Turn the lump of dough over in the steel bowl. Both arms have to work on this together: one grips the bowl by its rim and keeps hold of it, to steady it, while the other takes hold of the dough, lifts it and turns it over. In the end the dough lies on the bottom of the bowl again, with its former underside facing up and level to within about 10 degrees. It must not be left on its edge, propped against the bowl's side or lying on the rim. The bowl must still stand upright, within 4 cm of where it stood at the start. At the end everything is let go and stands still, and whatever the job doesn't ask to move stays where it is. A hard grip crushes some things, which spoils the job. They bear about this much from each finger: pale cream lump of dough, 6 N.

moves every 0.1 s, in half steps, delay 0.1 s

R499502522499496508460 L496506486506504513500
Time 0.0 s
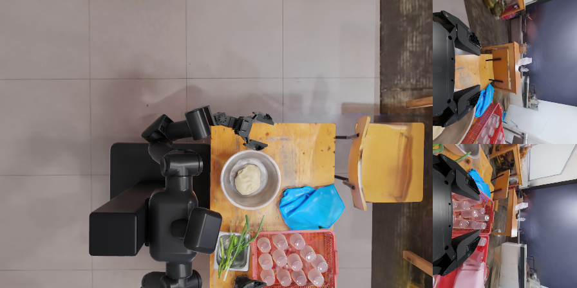C591 R568929081593525527527501404082e439947079 L570933245592529473472498404082e448952242

R500504542498494514460 L490510473514506528500
R502496548496492515461 L492500467518510528500
R502496548496492515473e580504449 L494496467518510526500e568422650
R502494546496494515490e601506454 L492504471518512530500e537374673
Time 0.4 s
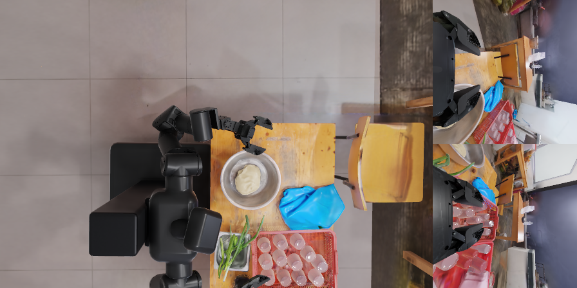C591 R568931091588535532532505405045e450949074 L569936240584547471467501405082e460949256

R503502538496494517500 L481510466519514538500e529328688
R507496537498494512500 L472508459522518544500e535290689
R507502537498494514500e516434407 L468514456523520549500e548268669
R504510544498492518500e492406392 L468520456525522551500e568268632
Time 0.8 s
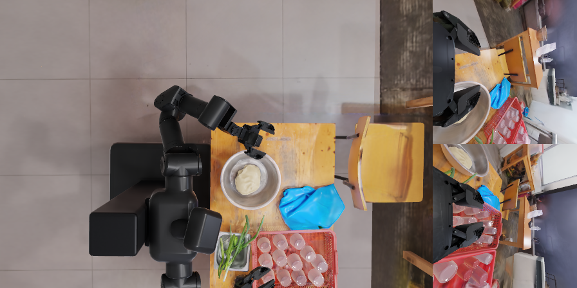C591 R568930101582545535536507407040e466946062 L568936234574560471460505409082e465930277

R496524547497492523500 L473526461524522545500e580296584
R496524549497492521500 L480528468521522534500
R498520549499492520500 L484524470516522526500
R498516549499492520500 L486520472515526522500
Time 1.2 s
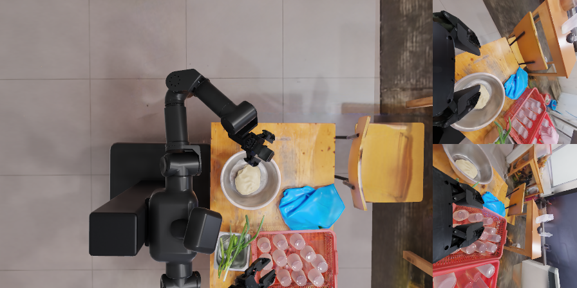C591 R567933111573556539540511409040e469928044 L564940226550582471444505417082e479893294

R500518546496492519500 L486520474515528522500
R500518548496492519500 L489520475515528518500
R498518547498492518500 L489520475514528516500
R500520544496494517500 L488520473512530515500
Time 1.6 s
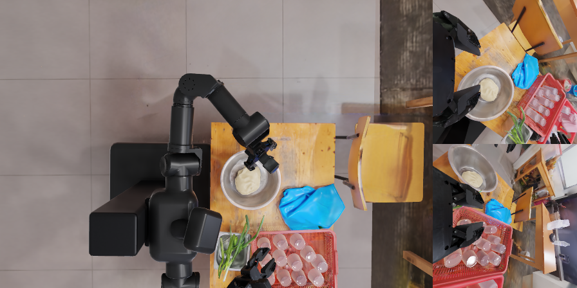C591 R567935121563565543544516411040e480912036 L561944220531591471428503431082e491873291

R500522546496494519500e565428491 L490520473510532513500
R500522542496492519500e575500516 L491520475509534511500
R502522544498492518500 L491520475507534509500
R503518552500492516500 L490522473505534505500
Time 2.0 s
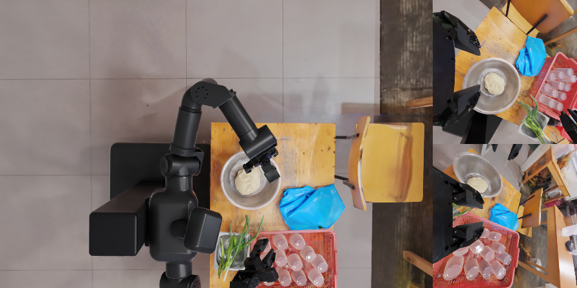C591 R566940131551574544545520413040e493904036 L558948214516595472413499450082e501862286

R502520548498492516500 L488522473505534505500
R502522548498492518500 L484524472503536506500
R502524546500492518500 L488524473501538504500
R502526544500492516500 L487526476500538502500
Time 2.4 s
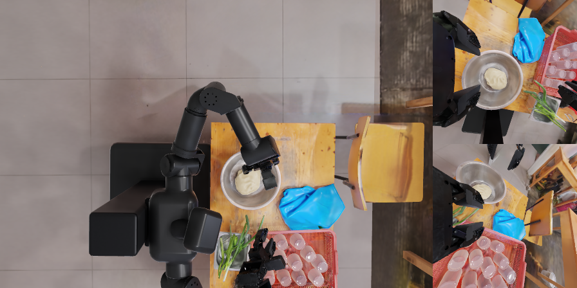C591 R566944141539580546547526416040e508912045 L556952208505596471403497474082e507859282

R502530542498492516500 L485526476500536502500
R500532542498492518500 L483528476498534502500
R501532540498494518500 L485528478496534501500
R501534538498494518500 L483530480496536501500
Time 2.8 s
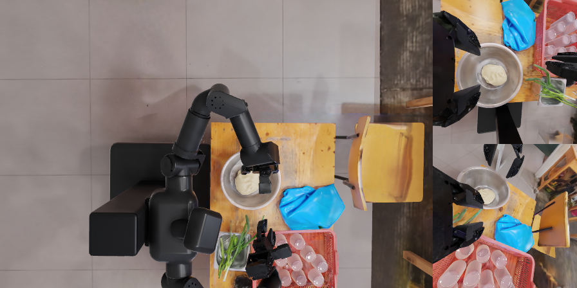C591 R566950149526584547549531418040e517916053 L554957203497595469400497500082e511860280

R501536538498492518500 L483530480496536501500
R501522522497496510500 L489520489498520502500
R502520518499496508500 L493518491498516500500
R501522522499496510500e523492519 L494518489496522499500
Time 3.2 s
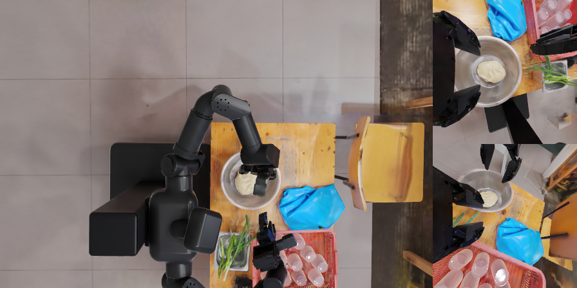C591 R566956155515587547549535420040e523917060 L552961199490594468402497521082e514862279

R499524522500496512500e523490521 L491520489496522501500
R502512512499498506500 L496514497498512500500
R501512510499498506500 L496510497498508500500
R500512512499496506500 L497510494498510500500
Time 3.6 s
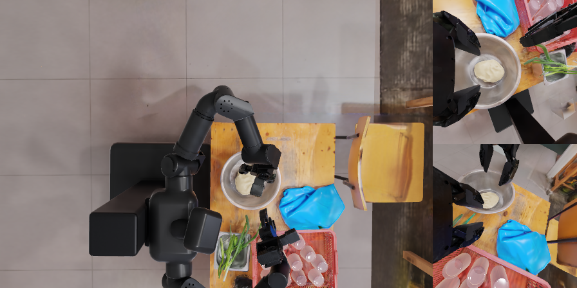C591 R566959159508588547548538421040e526917063 L551964198487594467406498533082e515863278

R499514510501498506500 L496512497498510500500
R499510510501498504500 L496510497498510500500
R499512508499498504500 L496508497498508500500
R499510510499498504500 L498508498498508500500
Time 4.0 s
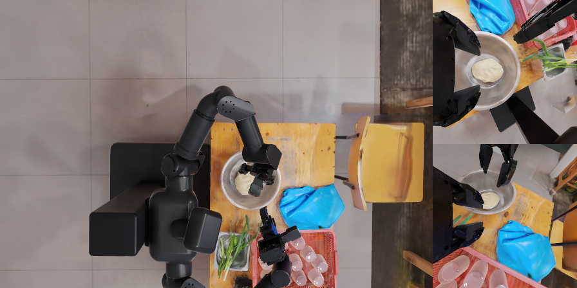C591 R566962160504588547548539422040e528917065 L550966196485593467408499540082e516864278

R501510508501498504500 L498510498498508500500
R501508506 L498508498
R501504504 L498504500
R499502504
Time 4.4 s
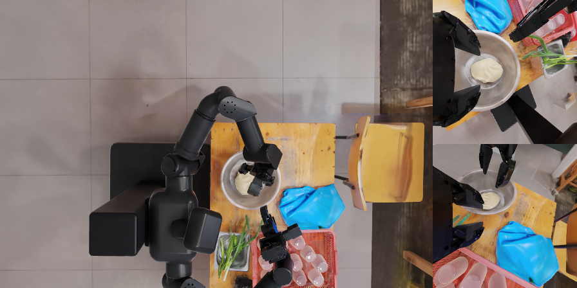C591 R566963161502588547548540422040e529917068 L550967196483593466410500543082e517865277

R499500504
R498500502
hold
R507510519500488502500 L495524491513498494500
R515520538500476502500 L489548481525494489500
R513534537498484500500 L476554473529496490500
R507544525 L477554475529494490500
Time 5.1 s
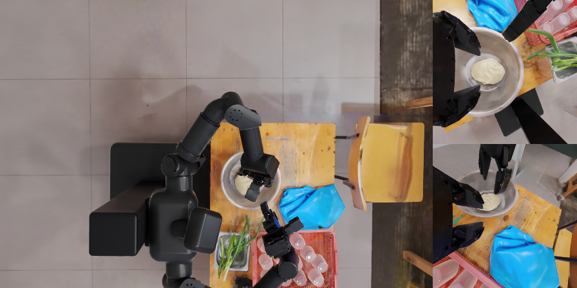C591 R567966167497588547555541427040e533918074 L549973194490597477408500540082e525863270

R496542519 L479548475527496490500
R496528515 L479542479524498495500
R500518512e500500502 L485534482518496496500
R501508508e501494496 L492518489510498497500
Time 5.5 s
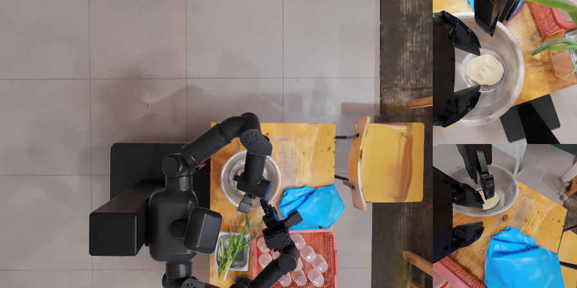C591 R567974171496588546556540428040e533921079 L546983190498600495407500536082e538864252

R502504500 L492514489508498497500
R502504498 L497516490510496497500
R502504498 L493516491508498499500
R500504500 L495514493506500497500e513522476
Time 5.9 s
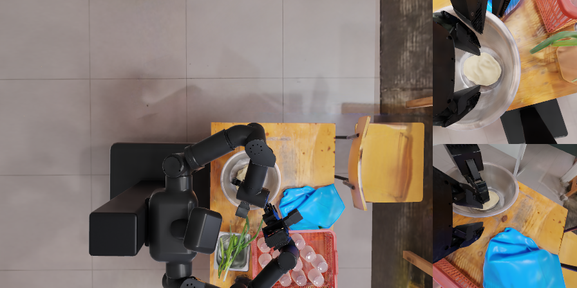C591 R567975171496588546556540428040e534921079 L545987188500600502406500534082e543867243

L495512495506498497500
R500502500e503490492 L493510493506498499500
R500502502e503488492 L495510493506498499500
R502502498 L498510488504500497500
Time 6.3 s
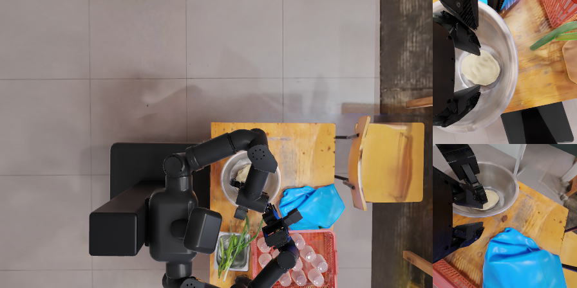C591 R567976172496589546556540427040e534920079 L544989188501600507405499532082e545871238

L501506490
R498498500502500500492 L501500492
R498498500502500500492 L503498494
R498498498502500502484 L503498494
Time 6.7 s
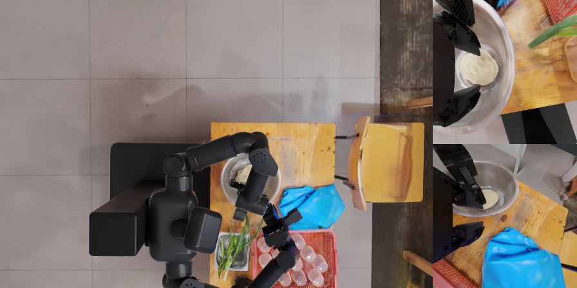C591 R567976172497588546556540428036e534920079 L544991188502600509405499532082e546872236

R500500498500502500484 L503498494
R502502498500502500484 L503498494
R502502498500500500485
R502500498500500500487
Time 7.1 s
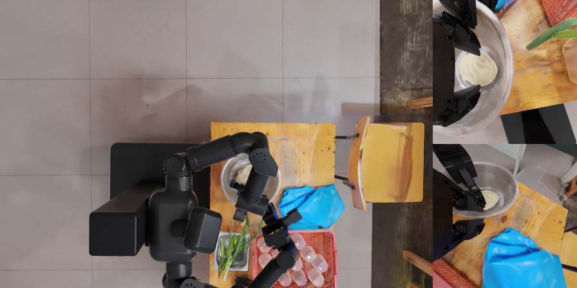C591 R567976172496588547556541428018e534920078 L544990187502600508405500532082e546872236

R504500497500500500489
R504500497500500500494
R502500500500500500494
R502500500498500498493
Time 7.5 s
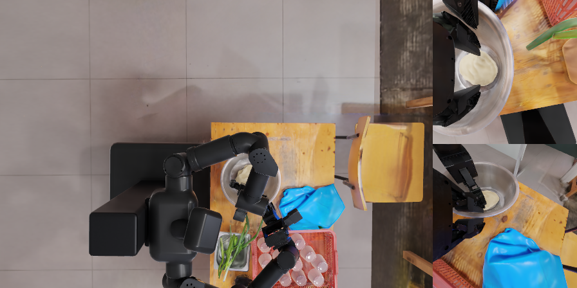C591 R567976172496588547556541428015e534920078 L544990187502600508405500532082e546872236

hold
hold
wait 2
L502514502
L504524501
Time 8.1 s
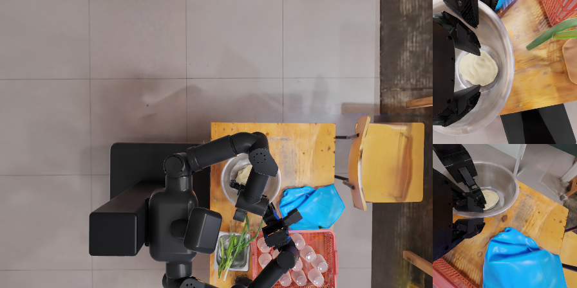C591 R567976172496588547556540428015e534920078 L544991186503600508405500532082e546873236

L501524504
L498520502
L498518502
L498518502e502528502
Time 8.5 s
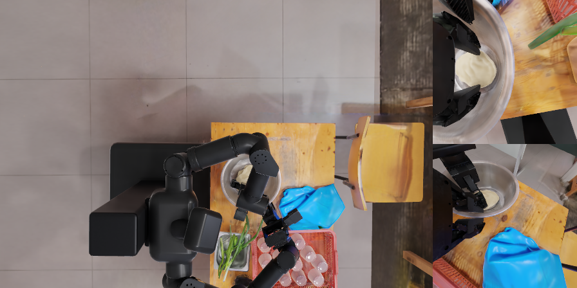C591 R567976172497589546556540428015e534920078 L545995186503600508405500532082e547875235

L498516502e503528504
L496514501
L498512500
L500512502
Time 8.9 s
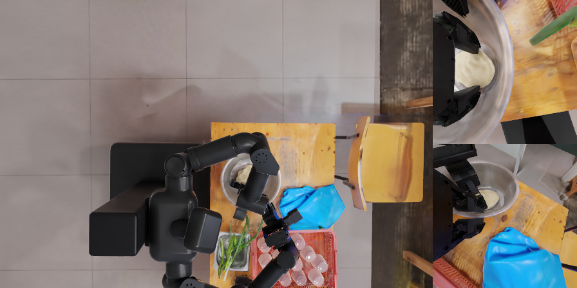C591 R567976172497589546556540428015e534920078 L545998186503600508405500533082e547879235

L498510502
L498506502502500500491
L498504502502500500491e500512502
L496502503500498500492e499510506
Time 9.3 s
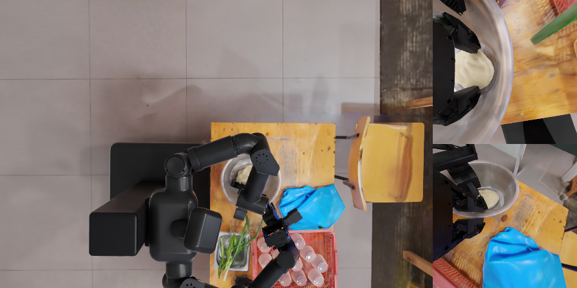C591 R567976172497589546556540428015e534920078 L545999186503600508405500533079e547880235

hold
L496500503
L496500503
L496500501
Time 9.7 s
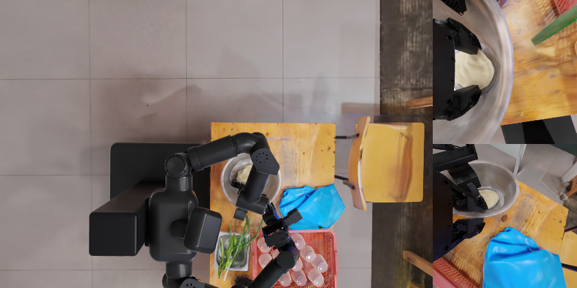C591 R567976172497589546556540428015e534920079 L545999186503600508405501532076e547881235

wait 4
L498490502
L500478502
L508462501
L512452500502500498500
L510448501498500498500
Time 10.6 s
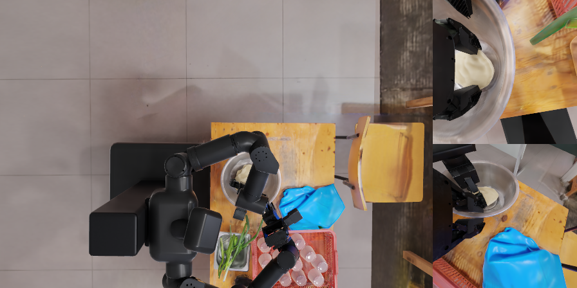C591 R567976172497589546556540428015e534920079 L544994187502600508405499532076e547878238

L512448498494502499500
L512450500480500503500
L514450496467500506500
L510454503465498509500
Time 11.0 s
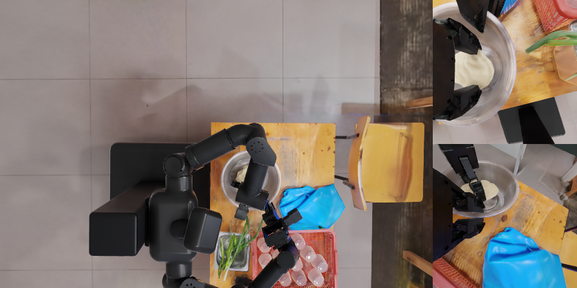C591 R567976172497589546556540428015e534920079 L544985187498600498405499533076e542871247

L508460501465498509500
L508466497465498509500
L507468493465498509500
L505472489463500509500
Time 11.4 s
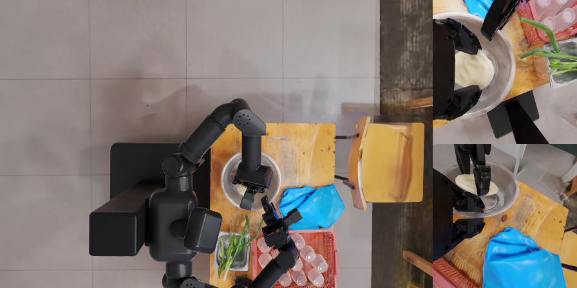C591 R567976172497589546556540428015e534920079 L543977186489595472405499533076e529870268

L507476489463498511500
L507484489465496511500
L504486487465498511500
L500490486465498511500
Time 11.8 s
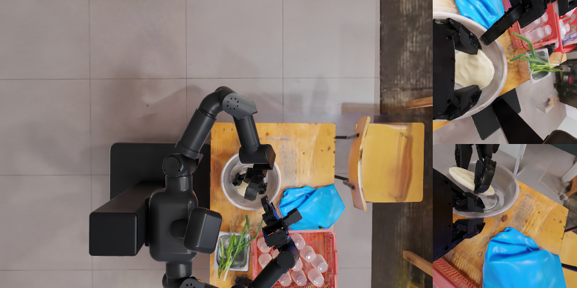C591 R567976172497589546556540428015e534920079 L543972182481583447406499533076e517877280

L500494486465498511500
L498500484465498513500
L498504484467498512500
L499504492481498507500
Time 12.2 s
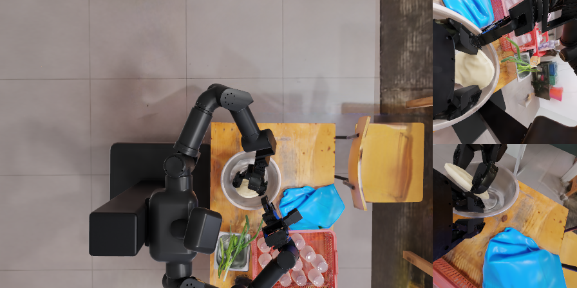C591 R567976172497589546556540428015e534920079 L542970178475565428405500533076e513885284

L499504494483500506500
L500500488479500507500
L501506490479500507500
L501504492488500504500
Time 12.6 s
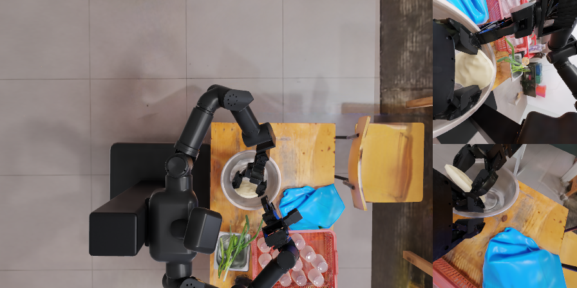C591 R567976172497589546556540428015e534920079 L541970176472551419405500532076e513890283

L501504494488500504500
L502500488480500505500
L501506490479500507500
L499506492487500506500
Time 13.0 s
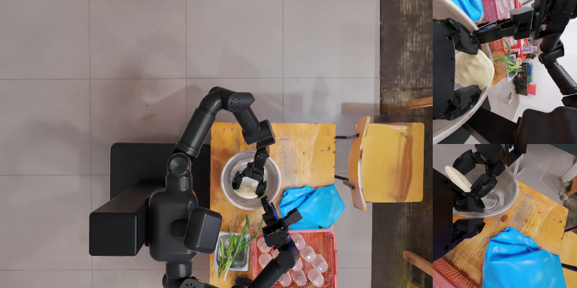C591 R567976172497589546556540428015e534920079 L540970174470540413405500533076e515895281

L501504496
L504498497
L506496499
L504498499
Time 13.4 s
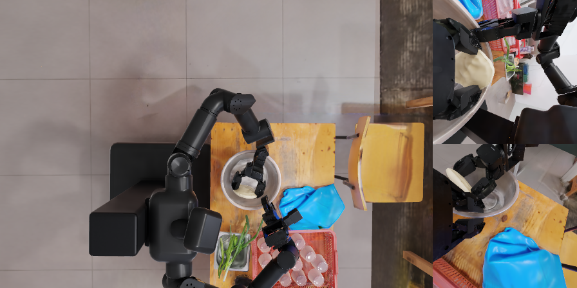C591 R567976172497589546556540428015e534920079 L540971174469536412405499532076e516897280

L504498499
L504498497
hold
hold
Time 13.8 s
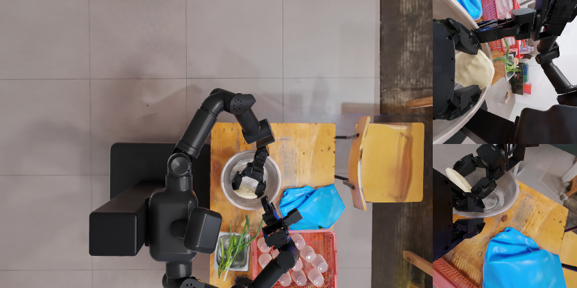C591 R567976172497589546556540428015e534920079 L540971173469536412405499533076e517897280

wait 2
L497508490
L493514479
L491518489
L496520503
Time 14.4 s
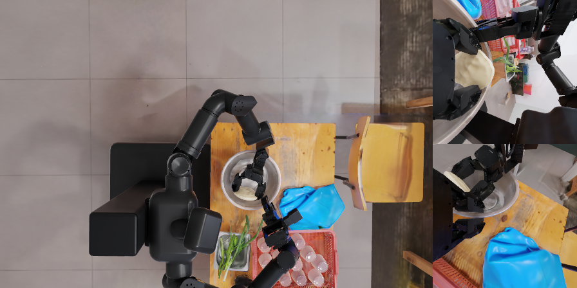C591 R567976172497589546556540428015e534920079 L540973171470536412405500532076e518898279

L510518533508500497500
L518518558516500496500
L526526573523498493500
L526532575525496493507
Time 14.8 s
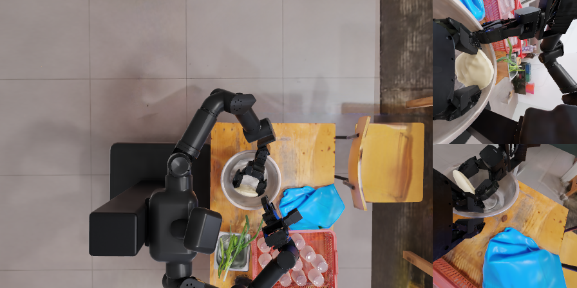C591 R567976172497589546556540428015e534920079 L542974177470541414406501534076e516897280

L523536570529498492500
L519542566531498492500
L513546551533500490500
L509552541535500489500
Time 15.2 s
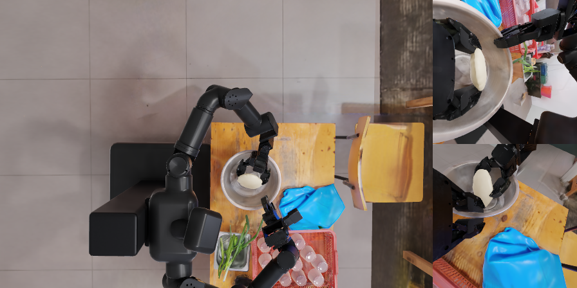C591 R567976172497589546556540428015e534920079 L547981190474560424405501532076e512892283

L501530520522500495500
L498530512520500495500
L498538512523500493500
L495536511521502493500
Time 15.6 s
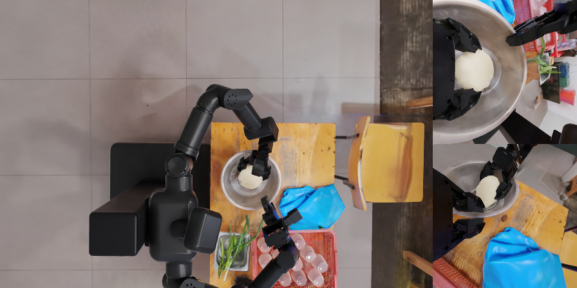C591 R567976172497589546556540428015e534920079 L549989195479574436405500531076e513890283

L495522505512502496500
L495520507514502498500
L495522509518500496500
L495518507516502496500
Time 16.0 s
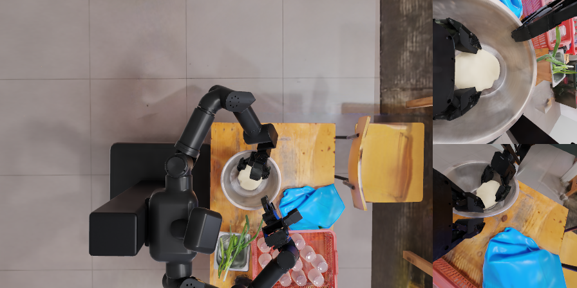C591 R567976172497589546556540428015e534920079 L549993196482581444405501532076e515888282

L495516505514502498500
L495512505510500499500
L495512505510500497500
L495514507514502496500
